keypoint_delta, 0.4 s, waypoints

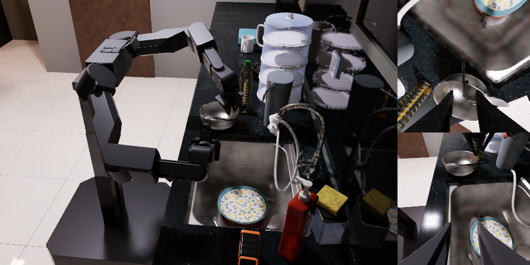R 36 770 1044, 17 42 89, 98 1 -19, 34. L 137 777 1296, 15 96 23, -84 25 -49, 29. Camera 932, 0 56 83, 100 0 0

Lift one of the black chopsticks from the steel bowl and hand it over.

R500500500496500501504500499 L515551505502498502494501499
